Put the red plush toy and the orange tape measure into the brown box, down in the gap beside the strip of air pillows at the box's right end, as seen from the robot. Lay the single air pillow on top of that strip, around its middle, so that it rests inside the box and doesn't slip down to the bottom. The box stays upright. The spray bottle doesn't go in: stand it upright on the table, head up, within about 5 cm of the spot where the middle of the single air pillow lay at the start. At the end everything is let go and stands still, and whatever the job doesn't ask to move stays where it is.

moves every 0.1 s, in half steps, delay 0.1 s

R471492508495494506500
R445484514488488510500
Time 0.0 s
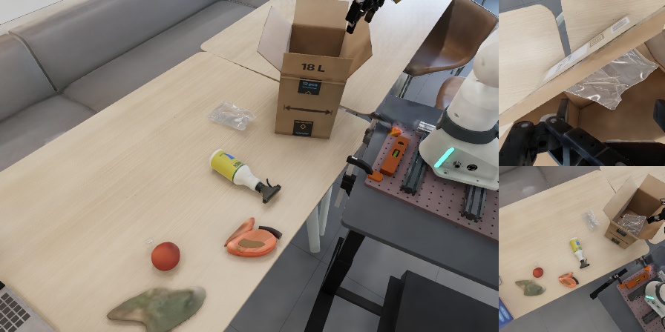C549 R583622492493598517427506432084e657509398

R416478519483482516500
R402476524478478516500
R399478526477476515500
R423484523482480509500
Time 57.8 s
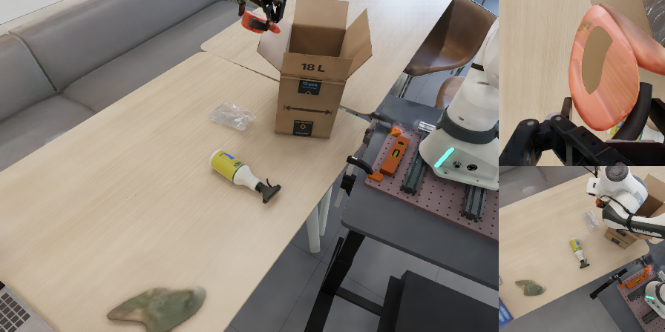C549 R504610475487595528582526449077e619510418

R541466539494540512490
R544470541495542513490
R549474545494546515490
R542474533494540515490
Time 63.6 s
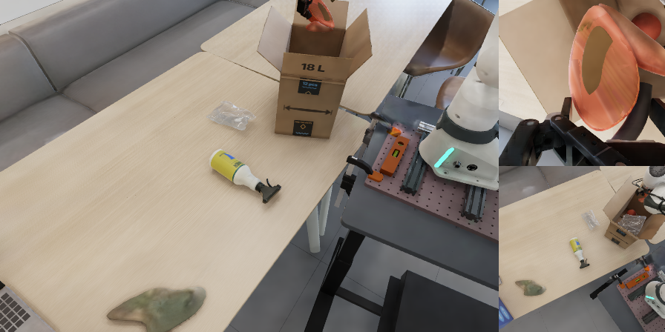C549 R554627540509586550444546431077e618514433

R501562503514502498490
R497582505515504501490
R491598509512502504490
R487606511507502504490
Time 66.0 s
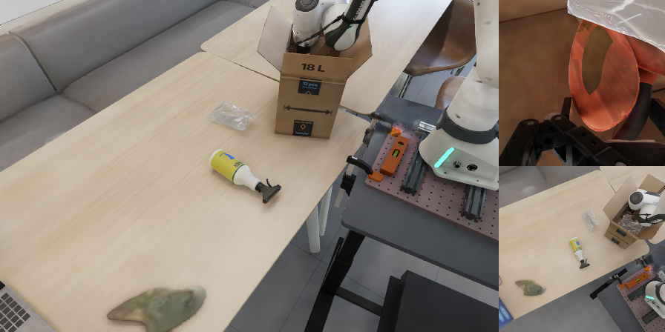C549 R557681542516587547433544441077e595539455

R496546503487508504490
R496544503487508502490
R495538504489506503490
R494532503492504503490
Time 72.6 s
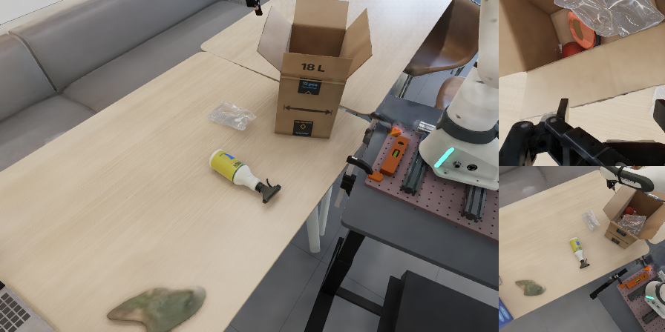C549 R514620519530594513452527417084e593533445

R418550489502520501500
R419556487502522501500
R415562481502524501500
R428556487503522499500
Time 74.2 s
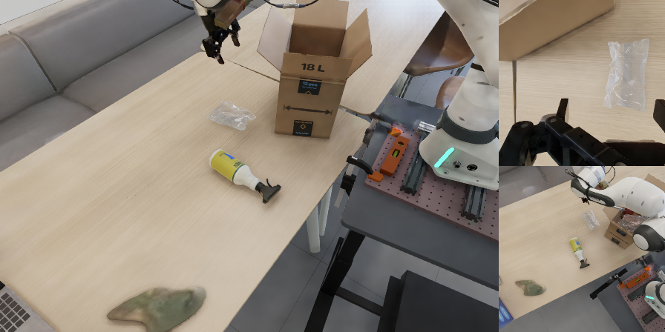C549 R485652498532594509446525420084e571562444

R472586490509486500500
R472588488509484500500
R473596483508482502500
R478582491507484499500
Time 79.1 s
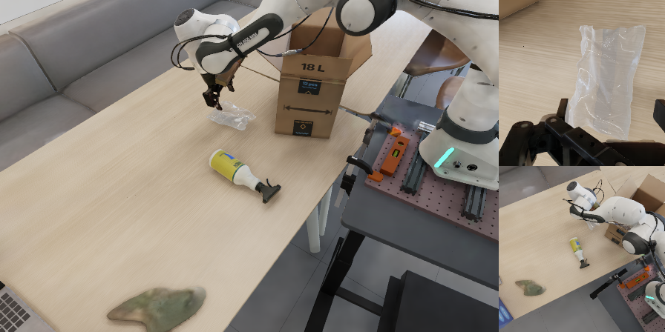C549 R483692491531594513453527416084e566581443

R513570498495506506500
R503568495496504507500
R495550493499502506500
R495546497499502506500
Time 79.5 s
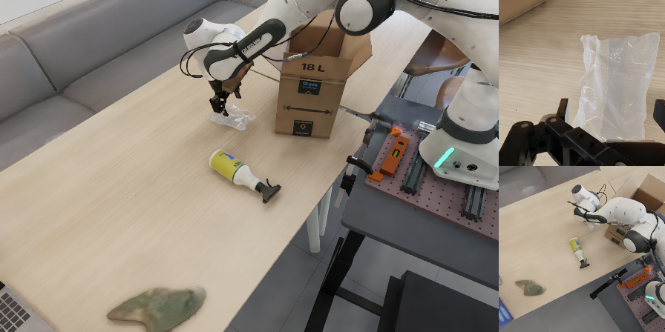C549 R488700491531594510451526417084e567582445

R495542502499502506500
R493542505499502506500
R492536507
R492534507
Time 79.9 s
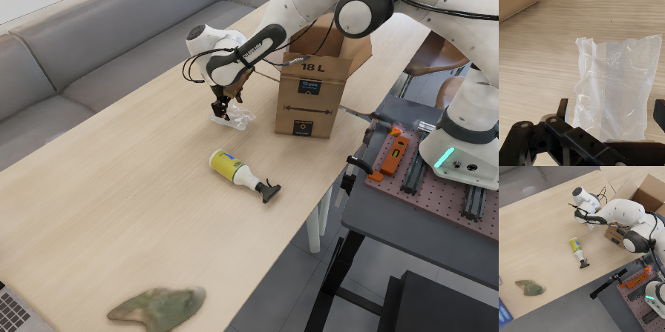C549 R489704491531594510450525417084e567584446

R492532507
R491534509
R491536509
R491536509
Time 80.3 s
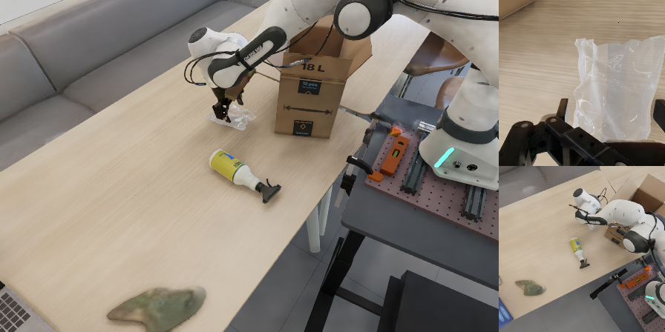C549 R490706491531595509450525417084e568585446

R489530508
R488524510
R486520509
R486518511
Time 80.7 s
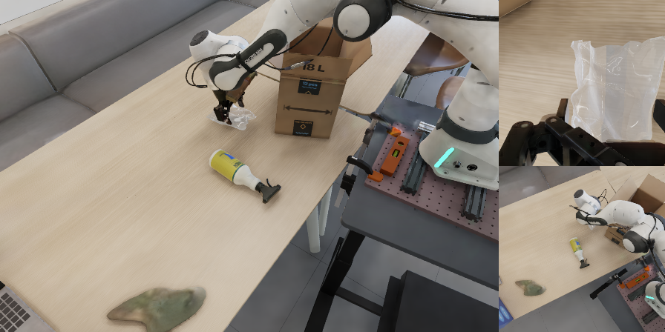C549 R490709491531595509450524417084e568586446

R486518509
R486518509
R487516507502500505460
R489512503501500503460
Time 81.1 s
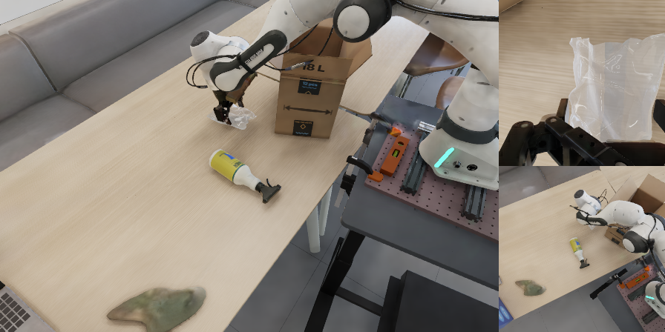C549 R490710491530595509449524417082e568587446

R490506502499500502460
R493502501500500500460
R497500501500498500460
R503502499501498498460
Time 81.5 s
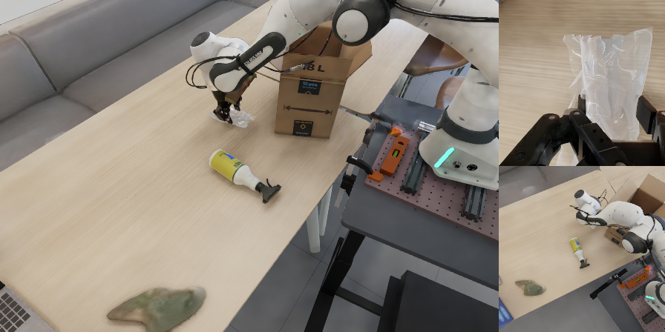C549 R488711492528595510448524418046e568589446

R504502497499498497460
R506504492496498498468
R508508493496498498472
R510508494496498498473
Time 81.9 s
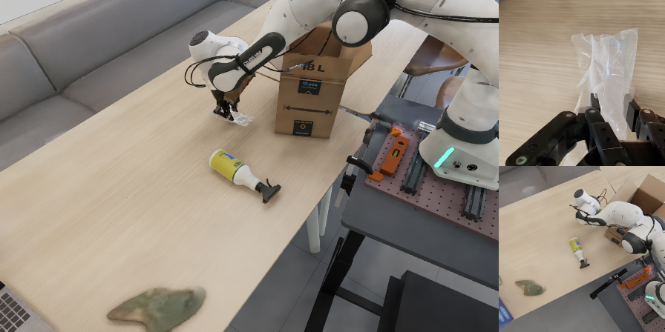C549 R487710493528595511448524418026e567589446

R510510494497498496473
R510510494
R510510494
R512510495
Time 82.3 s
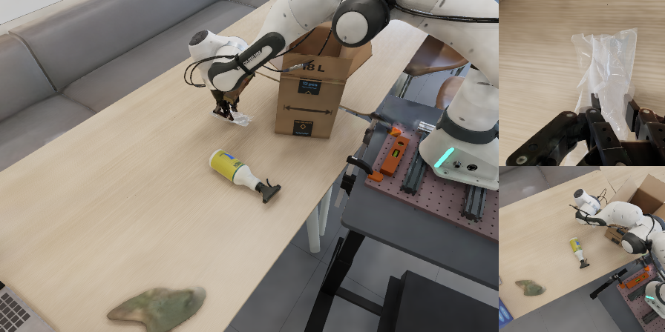C549 R487709492528595510448524418025e567589445

R512512495
R512512495
R511512497
R511512497
R513512498
R513514498
R513514498
R513514498
R513514498
R513492498
R513470498
R511444497
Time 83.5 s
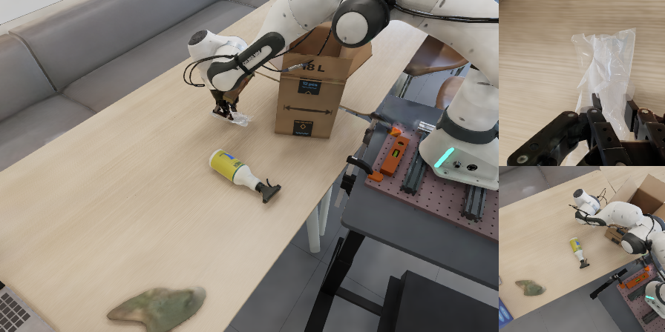C549 R487709492528595510448524418023e567589445

R508418497
R499392497497488496477
R491374495496478495478
R475364496496464495478
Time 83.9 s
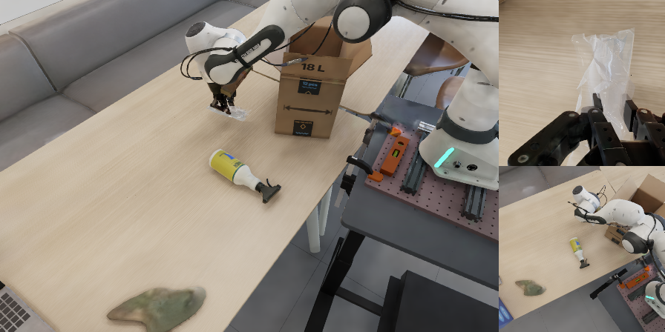C549 R484701494527596512450524417022e567585445

R462360496497454494490
R456356502499446493490
R454356510501442494490
R464354517501442494490
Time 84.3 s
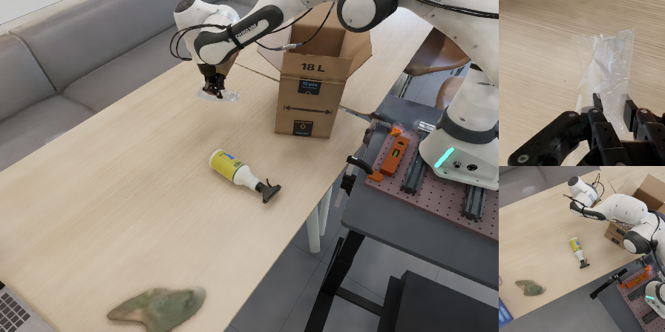C549 R476682494523596515468523408022e567578443

R475352523501442494490
R493342530497450492490
R508334531495460493490
R532330534490468493490
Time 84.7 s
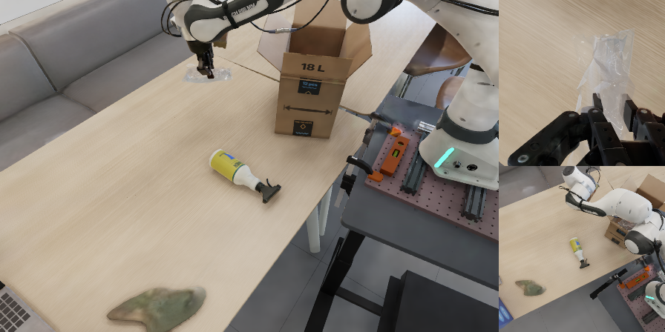C549 R469662496519596520494522403022e567572442

R547328536486474493490
R567334535484476492490
R581338531481478493490
R594348522481478493490
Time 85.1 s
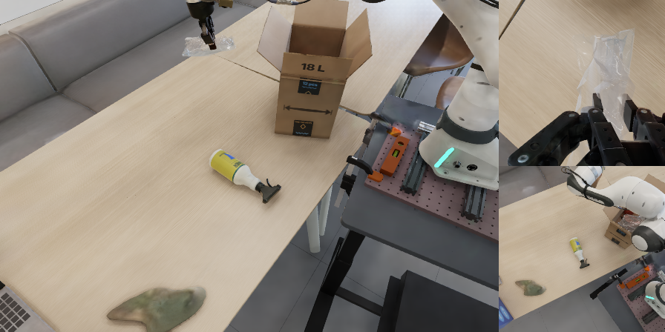C549 R473639502518597518506517402022e571563444

R604354516480478492490
R624366508480478490490
R639376502480478490490
R612416493487484491490
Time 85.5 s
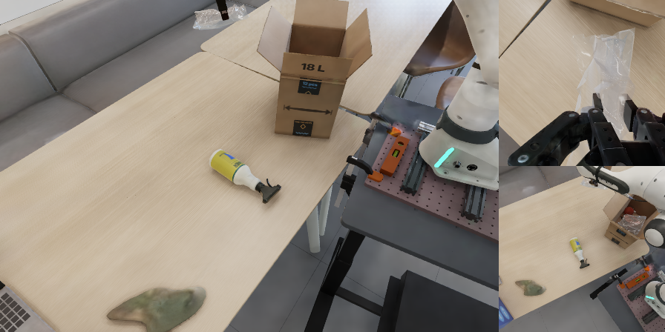C549 R484618508518598511516508402022e579551447

R612442484489488490490
R611464477493490492490
R619472474493488492490
R602476476497490494490
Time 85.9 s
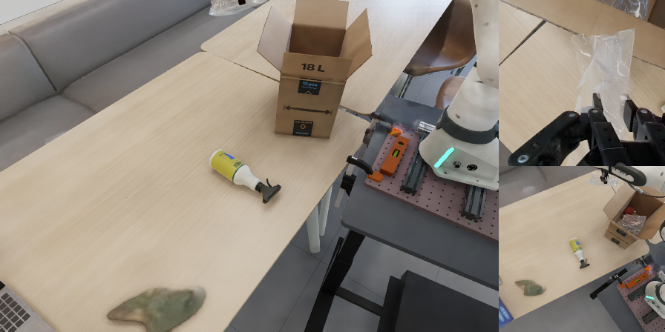C549 R496609510521598506520502402022e587540447

R607486477497492496490
R611496472501494498490
R621506470
R608506470
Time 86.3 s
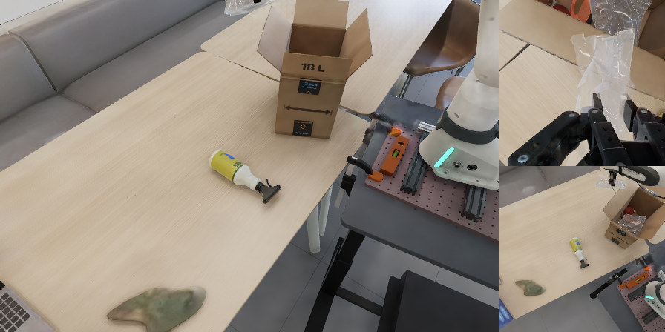C549 R508609509522597505522500402022e596531445

R610514467
R609522464
R614532462
R602526465
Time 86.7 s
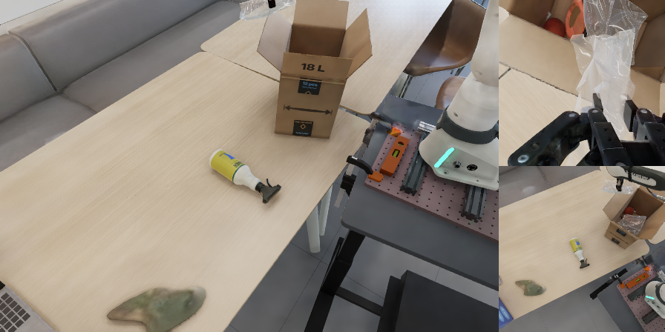C549 R519612508522597505522500402022e604523441

R603528466
R604530464
R611536463
R596528467
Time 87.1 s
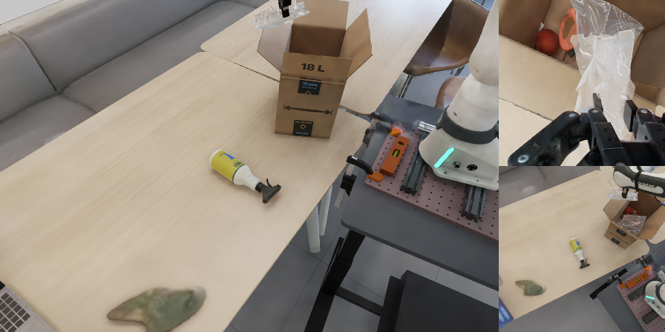C549 R530618506523597504522499402022e610518437

R599530466
R599532466
R607538463
R594530467
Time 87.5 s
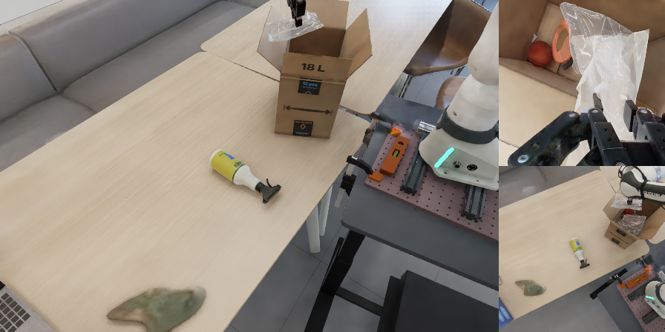C549 R540625504523597504522499402022e615515434

R587538466
R582548468502494501490
R576552467502494501490
R567566471502494501490
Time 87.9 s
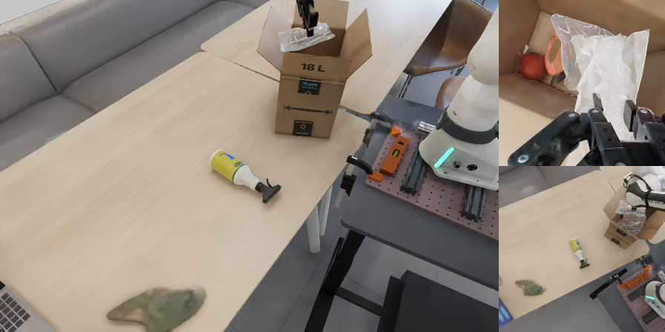C549 R550632502523597504522499402022e618513431

R556574475504494500490
R544556480504494500490
R534564486505494498490
R527572491505494498490
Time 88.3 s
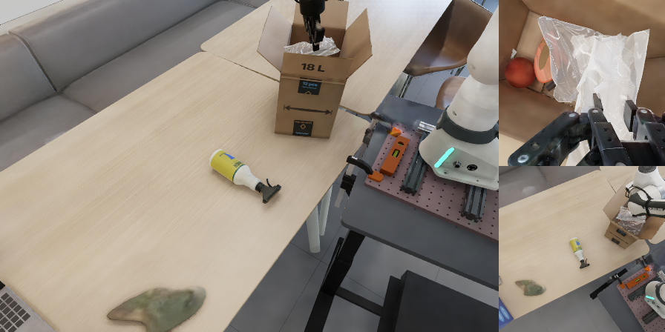C549 R555643499521598503521498402022e618514432

R522560493506494497490
R519572494506494497490
R516578495506494497490
R516562495506496497490
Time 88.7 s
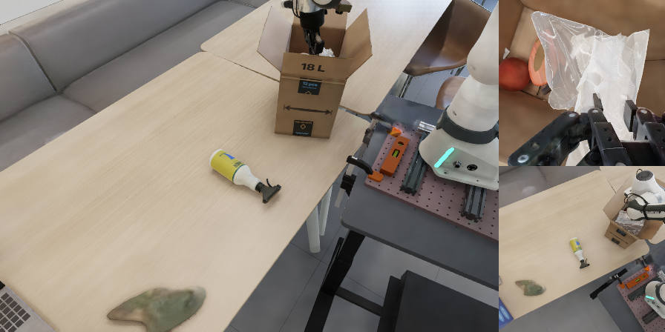C549 R556653499521598503522498403022e615516436

R515564492506496497490
R514562491506496497490
R511562492505496498490
R512560490505494498490
